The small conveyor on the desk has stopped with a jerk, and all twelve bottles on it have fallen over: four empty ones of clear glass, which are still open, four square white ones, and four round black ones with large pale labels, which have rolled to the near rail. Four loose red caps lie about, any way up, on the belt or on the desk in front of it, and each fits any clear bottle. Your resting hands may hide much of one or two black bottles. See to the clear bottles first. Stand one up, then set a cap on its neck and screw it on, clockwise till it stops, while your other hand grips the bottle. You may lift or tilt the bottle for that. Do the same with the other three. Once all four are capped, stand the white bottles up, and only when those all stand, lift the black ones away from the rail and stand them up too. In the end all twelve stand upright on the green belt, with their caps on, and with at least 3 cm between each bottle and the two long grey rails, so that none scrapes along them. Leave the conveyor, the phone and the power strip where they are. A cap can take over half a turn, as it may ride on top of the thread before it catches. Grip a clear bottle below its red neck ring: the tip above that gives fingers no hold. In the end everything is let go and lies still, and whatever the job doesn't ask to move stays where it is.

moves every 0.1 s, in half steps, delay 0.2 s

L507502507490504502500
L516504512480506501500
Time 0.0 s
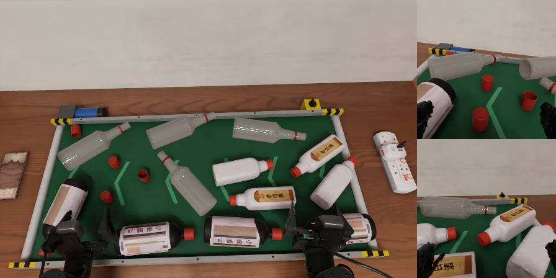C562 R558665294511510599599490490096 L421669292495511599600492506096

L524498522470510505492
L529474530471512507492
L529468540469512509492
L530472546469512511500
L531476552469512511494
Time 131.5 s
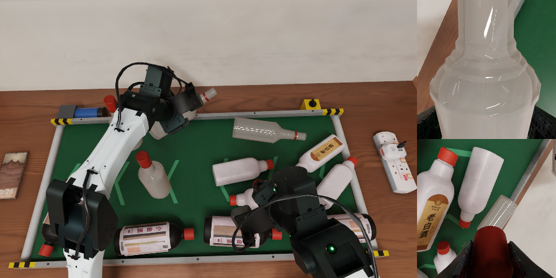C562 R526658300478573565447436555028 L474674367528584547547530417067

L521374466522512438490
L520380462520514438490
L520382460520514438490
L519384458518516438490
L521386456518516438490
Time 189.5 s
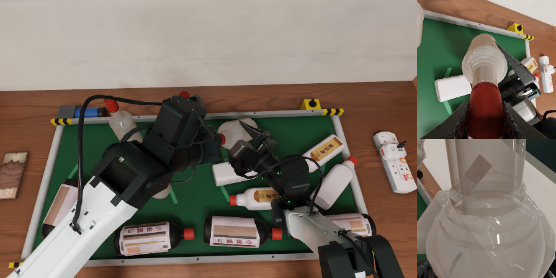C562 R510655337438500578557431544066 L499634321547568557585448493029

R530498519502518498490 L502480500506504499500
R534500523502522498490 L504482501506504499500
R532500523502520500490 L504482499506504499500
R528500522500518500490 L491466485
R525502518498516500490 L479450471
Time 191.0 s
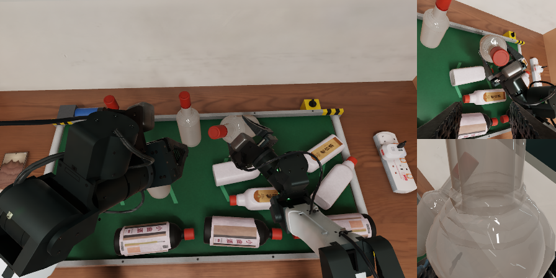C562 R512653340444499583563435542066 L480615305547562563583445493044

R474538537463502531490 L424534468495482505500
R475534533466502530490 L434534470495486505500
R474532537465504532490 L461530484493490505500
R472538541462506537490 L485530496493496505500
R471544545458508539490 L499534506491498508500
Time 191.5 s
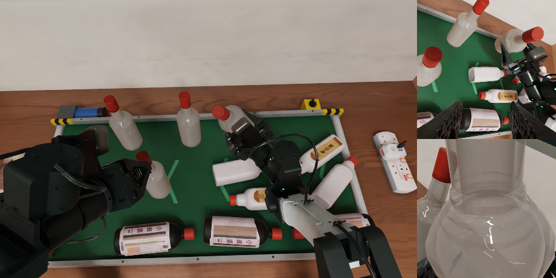C562 R511654347448504585574452548066 L465616297540562568583445501044

R471550545456508542490 L499532506491498508500
R471564545457508544490 L499526506493498505500
R471574545457508544490 L501526506493500505500
R475588531465504534490 L499524506493500505500
R476586516475502522490 L499518506495500505500
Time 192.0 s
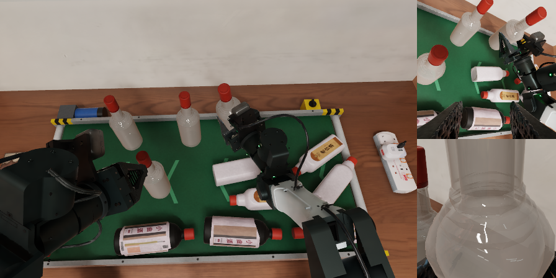C562 R509659356453512587585481549066 L464617296539562568584445502044

R479578506484498515490 L499512504
R478570500489496510490 L500506502
R477562496489494506490
R479564493487494504490
R478562491488494504490
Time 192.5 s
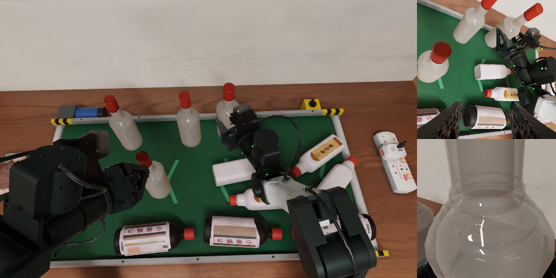C562 R509668360455513588588494546066 L464619297538565566585447503044

R478560489490494504490
R480564489488494502490
R480566487486494502490
R480566487486494502490
R479562485488494502490
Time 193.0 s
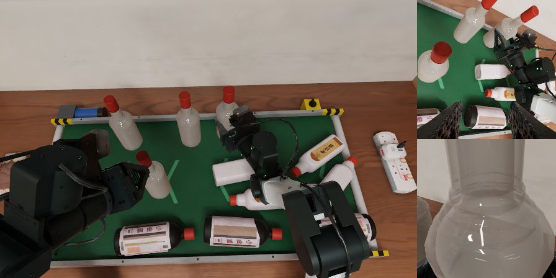C562 R509671361455512588589495546066 L464620297538565566585447504044

R479556485488494502490
R479554485486494502490
R479552483486494502490
R481552483486494502490
R481552483486494502490
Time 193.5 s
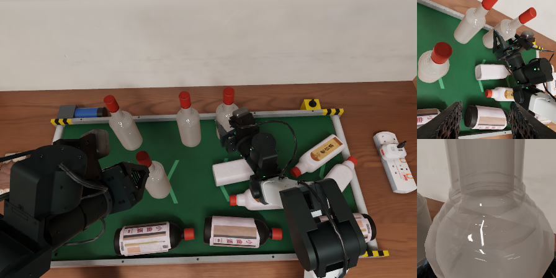C562 R508673361455512588589495546066 L464620297538565566585447504044

R484546487488494502490
R490528491492496501490
R493512495
R495512495
R495512495
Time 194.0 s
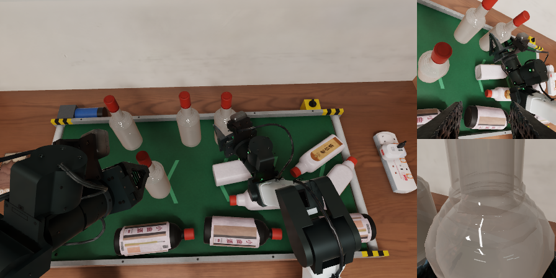C562 R507677360454515587588498547066 L464620297538565566585447504044

R495512495
R495512495
R495512495
R495512495
R495512495
R495512497
R495510497
R495510497
R495510497
R495510497
R495510497
R495510497
R497510496
R497510496
R497508496
R497508496498498498528
R497508496498498498528
R498506498498500500523
R516478512508506499500
R516476512508506499500
R516476512508506499500
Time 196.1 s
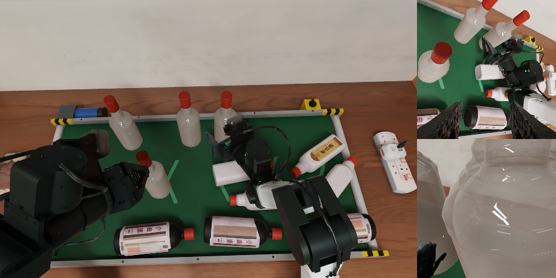C562 R504682358451519585587500550093 L464620297538565566585447504044

R530462495508506499500
R543448477506506499500
R549432455506504499500
R552414447510504500500
R546416448512502500500
R549426451496510503500
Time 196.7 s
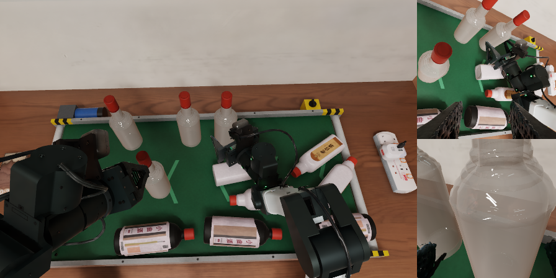C562 R509679353452521585587501549093 L464620297538565566585447504044

R555432454481520507500
R548426472478526512500
R543426491478530516500
R540442508474534514500
R537438516476538516500
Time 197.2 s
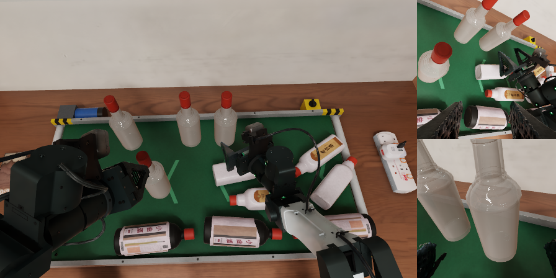C562 R515670341456534583589510544094 L464620297538565566585447504044

R536428520480540515500
R534428521480540515500
R528434520480538515500
R525438518480538515500
R523442516480538515500
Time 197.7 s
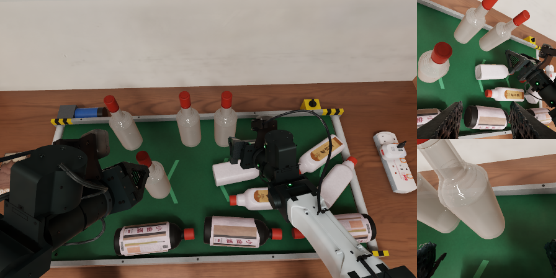C562 R521668341469556577595525520094 L464620297538565566585447504044

R521448515480538515500
R518460513478538516500
R518474513476538514500
R518482511474538514500
R516484510474538513500
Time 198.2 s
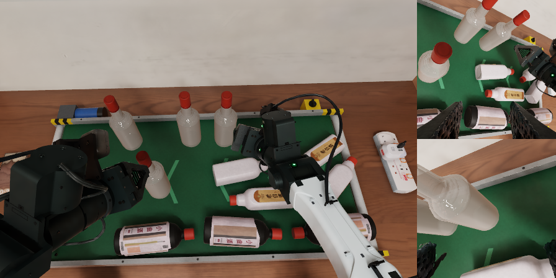C562 R525663341479570568593535493093 L464620297538565566585447504044

R518484509474540513496
R520486509476542512495
R519488507476542512495
R517492505476542512500
R517494505476540512500
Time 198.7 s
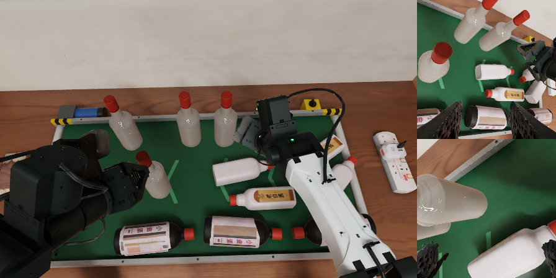C562 R527665339485585551586537464089 L464620297538565566585447504044

R517498505476542512500
R515500504476540512495
R512502502474540514495
R512504500474542514495
R510506500474542514500
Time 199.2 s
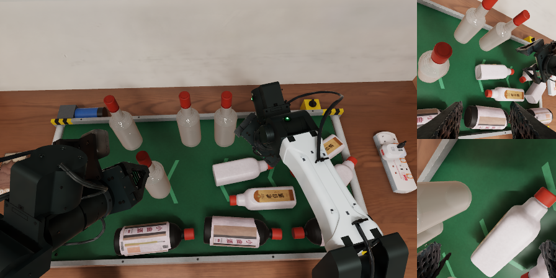C562 R528667337489594532572530438084 L464620297538565566585447504044

R510508498474542514500
R508510499474542514500
R508512499472542515500
R508512499474538514500
R507506503484530511500
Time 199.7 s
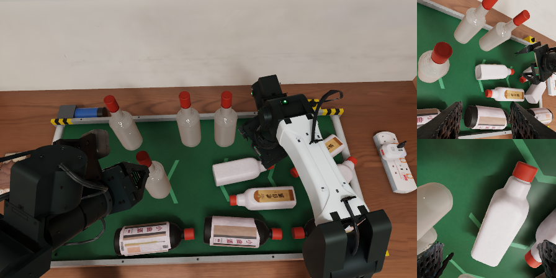C562 R529671334487598513552518417081 L464620297538565566585447504044

R507502503485526509500
R506502501485524509500
R508506501483524509500
R508508499481526507500
R508508499481526507500
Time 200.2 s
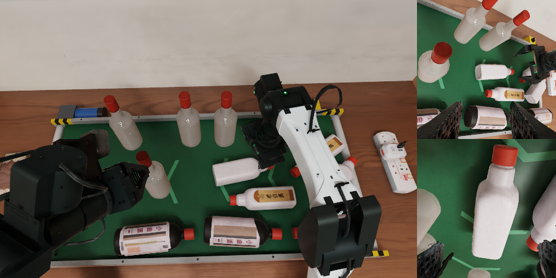C562 R529674331481598501536508407081 L464620297538565566585447504044

R507504503488520504500
R507500507496512503500
R510494509500508500500
R510494509
R512494508
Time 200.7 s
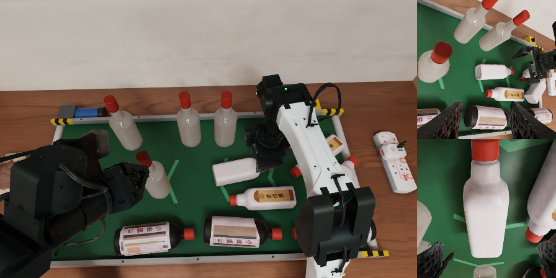C562 R528676330477597493525499403081 L464620297538565566585447504044

R512496508
R511498506
R507500503
R504502501
hold
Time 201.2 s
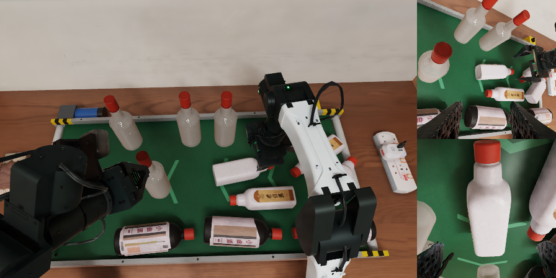C562 R529675331477597494523499403081 L464620297538565566585447504044

hold
R494518499
R485536496
R480554489498502500500
R479560483
R477554482
R473548482
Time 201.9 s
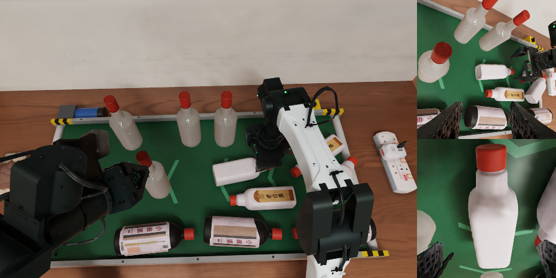C562 R529682332476597494521499402081 L464620297538565566585447504044

R479530483
R481526485
R482526489
R480530487
R481524485
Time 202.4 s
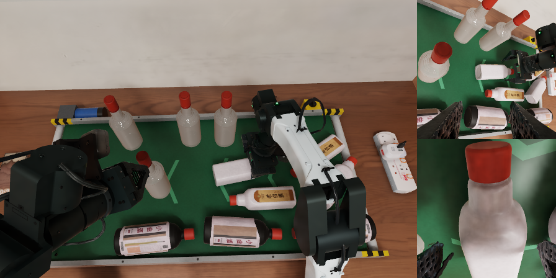C562 R527691331476597494520499402081 L464620297538565566585447504044

R481522485
R484522487
R484524487
R484526487
R483528485
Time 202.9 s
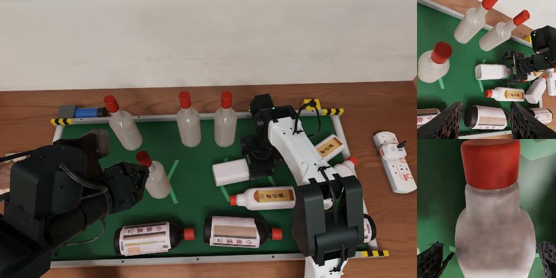C562 R526694331476597495520500402081 L464620297538565566585447504044

R483524485
R485520484
R486516486
R488514486
R488514486
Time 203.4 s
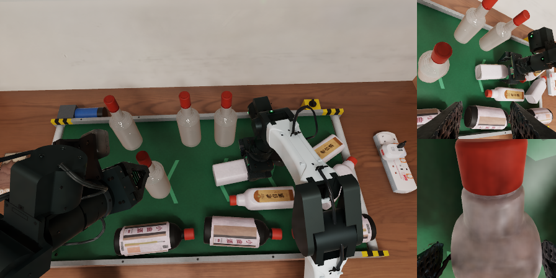C562 R526696331476597495520500402081 L464620297538565566585447504044

R488514486
R488508490
R493504495
R498502498
hold
hold
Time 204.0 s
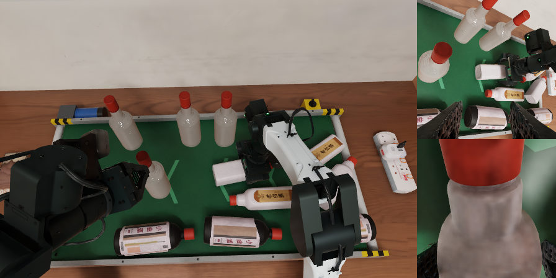C562 R524698329477597494522499402081 L464620297538565566585447504044

hold
R500500500500502500460
R500500500500502500460
R500500498500500500460
R500500498500500500460
R500500498500500500460
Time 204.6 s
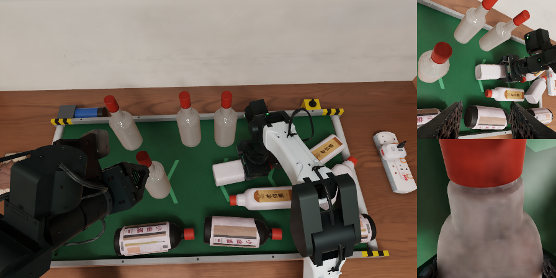C562 R524698329477597494522499402058 L464620297538565566585447504044

R500500498500500500460
R500466498
R499434496
R506404509511496494490
R507382541531488489490
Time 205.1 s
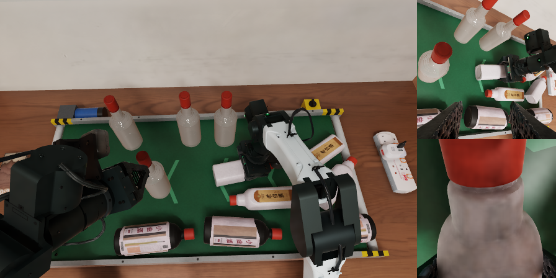C562 R524698328477597491521496402058 L464620297538565566585447504044

R513390551541482481490
R520398549549474476490
R524408547550470471490
R528412548552468469490
R531418541549468467490
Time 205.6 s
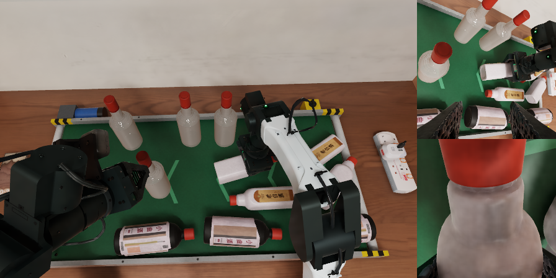C562 R526688331488599498528501404058 L464620297538565566585447504044

R535422537547470466490
R536422535545470464490
R536420535544470462490
R537416536546470462490
R535412537546470460490
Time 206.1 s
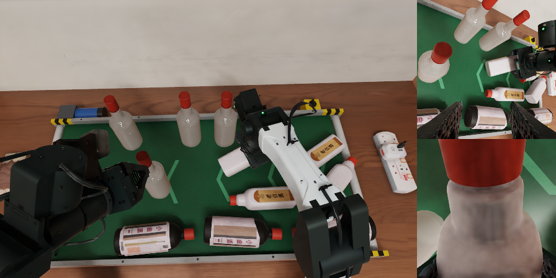C562 R529683338503598521546517413058 L464620297538565566585447504044

R536408535544470458490
R536406535544472458490
R536404535546472458490
R536404533543474456490
R534402531543474454490
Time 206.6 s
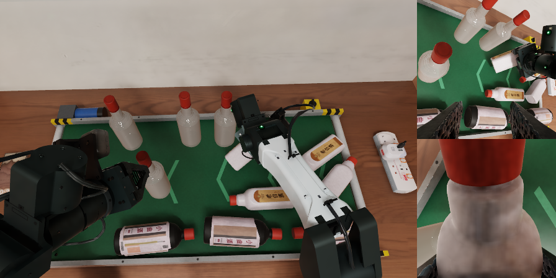C562 R531677344515588545565525428058 L464620297538565566585447504044

R532400531543474454490
R531400529541476455490
R531400525541478453490
R533400525541480453490
R534400523541482453490
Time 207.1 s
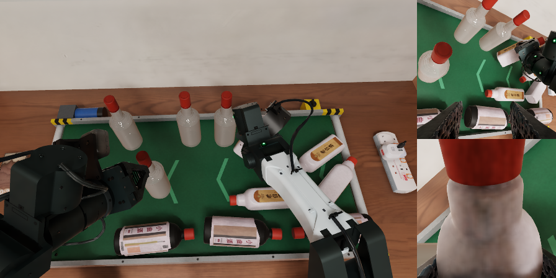C562 R534671351522571567581524447058 L464620297538565566585447504044

R532404523539482453490
R532406521539482453490
R530414519538484451490
R529422517538484451490
R533458515533488456490
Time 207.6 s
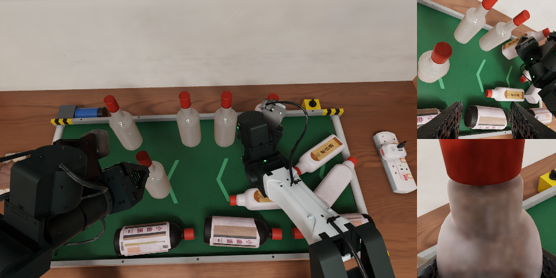C562 R534666357523547586593515467058 L464620297538565566585447504044

R531500513524492462490
R524540510511496472490
R515560508501498480490
R515534508500500488490
R514504512505502495490
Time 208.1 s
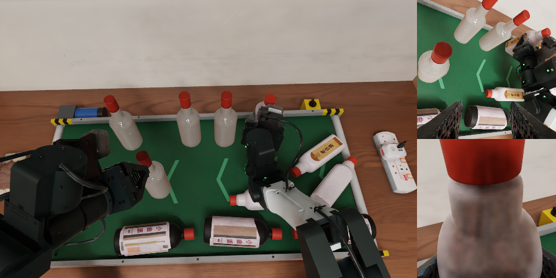C562 R536669358522526594597502477058 L464620297538565566585447504044

R514488514512502498490
R514482514512502498490
R514492512508502497490
R514492512508502497490
R514490512508502497490
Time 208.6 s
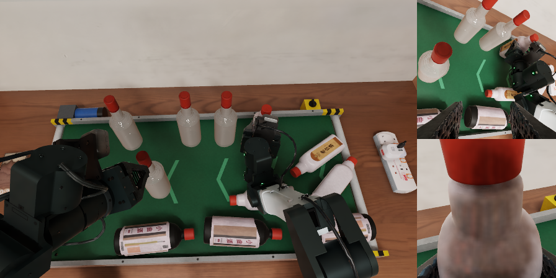C562 R536678358522527594597499478058 L464620297538565566585447504044

R516492510506504497490
R516496510
R517502507
R517508507
R517514505
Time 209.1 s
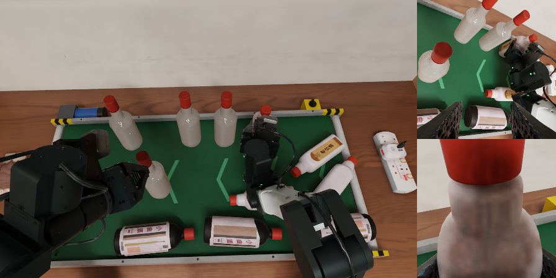C562 R535678359522524595598500478058 L464620297538565566585447504044

R517514505
R517514503497504496490
R517514503495504497490
R517514503495504497490
R517514503495504497490
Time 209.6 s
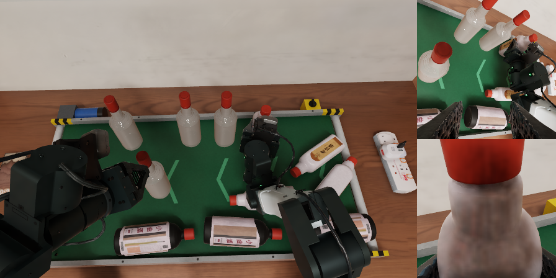C562 R535678359522522595597500478058 L464620297538565566585447504044

R517514503495504497490
R517514503495504497490
R517514503495504497490
R515514504
R504508501
R494504499495502497490
R496504499495502497529
R496502499497502496529
R498500498498502498523
R498482500
R496476501
R496476501506502499500
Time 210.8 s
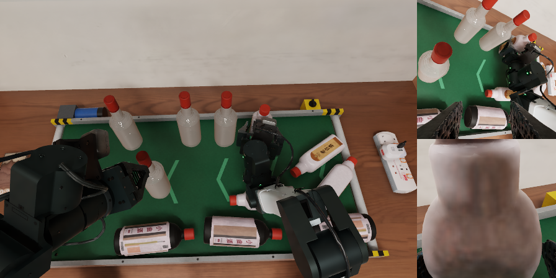C562 R536682359523526594597497477086 L464620297538565566585447504044

R492462479
R487448458
R478426427
R475404411509500505500
R500410413502514512500
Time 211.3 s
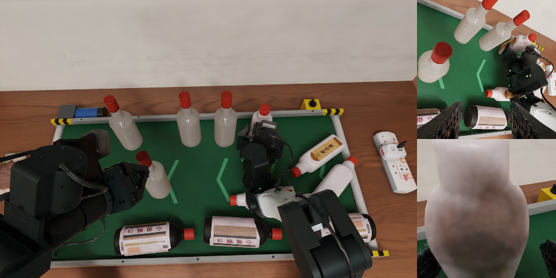C562 R536681354524528593597495476086 L464620297538565566585447504044

R526426423495528517500
R530446450499526518500
R539456469502532522500
R549466476496536523500
R558464482496542525500
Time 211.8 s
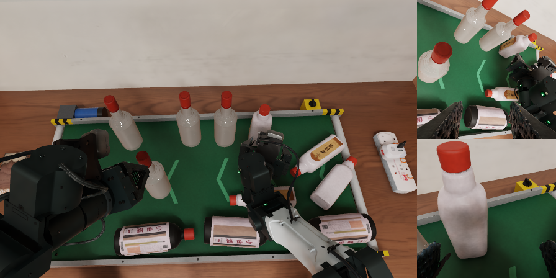C562 R538672339532537587594494468086 L464620297538565566585447504044

R561450492503546528500
R568454497505550530500
R568462497503550528500
R565472499503548528494
R561484502502546526494
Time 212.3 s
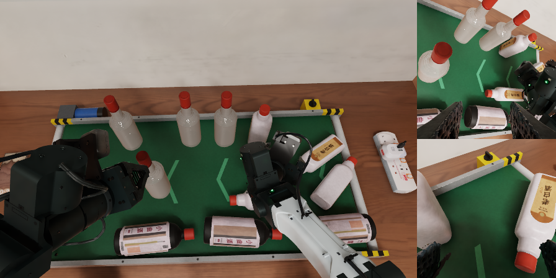C562 R549673333549555568584492446086 L464620297538565566585447504044

R542492507503534520500
R534498509503530518500
R528500510503526516500
R528502510501524516500
R524502510500520514500
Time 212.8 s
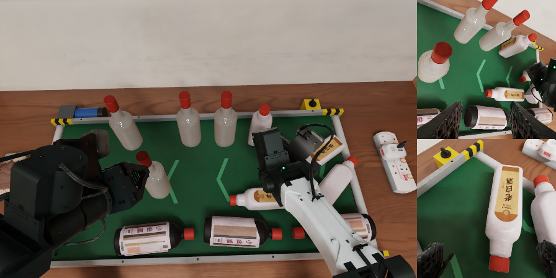C562 R560673331558564551569495427080 L464620297538565566585447504044

R512496512504512512500
R508496513506510511500
R510498511504510510500
R514500510500512510500
R516502510499512508500
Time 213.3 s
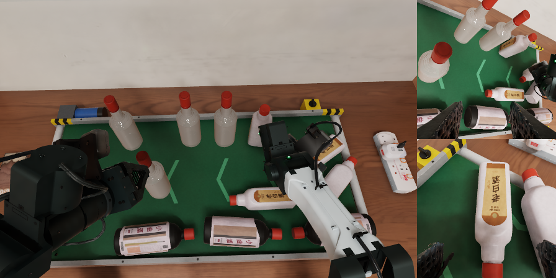C562 R564674331560568543561496421080 L464620297538565566585447504044

R514500512502512510500
R510498511503510508500
R504494512505506507500
R502492510505504505500
R502492510505504505500
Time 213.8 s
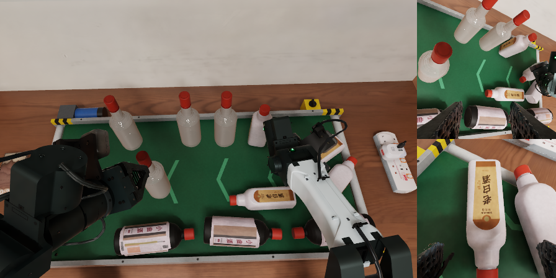C562 R567676330560571537556495418080 L464620297538565566585447504044

R502492510505504503500
R502492510505502503500
R501494508
R501496504
R499498504
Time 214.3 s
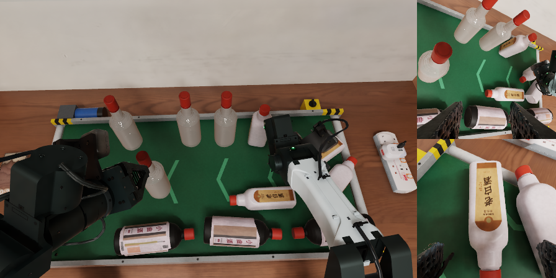C562 R568675331560571537555497417080 L464620297538565566585447504044

hold
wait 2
R496520501
R492542499
R488564492
R488580480492498499500
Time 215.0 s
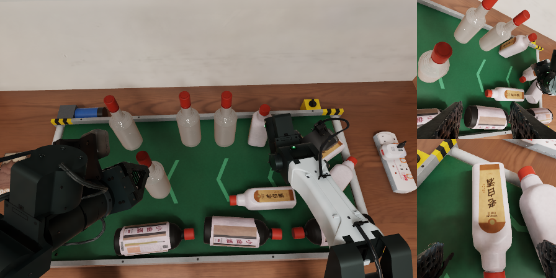C562 R567675333559571539555500417080 L464620297538565566585447504044

R506578485492498499500
R517566493494498499500
R515548493491498497500
R521544492489496496500
R522540496491496495500
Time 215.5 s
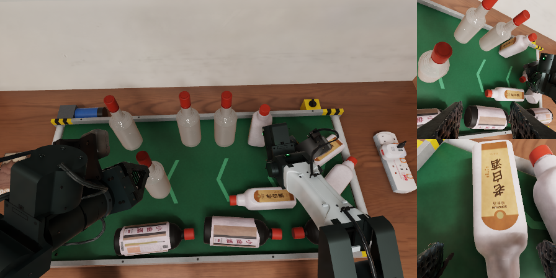C562 R568687334559571540554502416080 L464620297538565566585447504044

R524542496489496496500
R519538491487496496500
R512534490489494498500
R511530490491494497500
R511532490489494498500
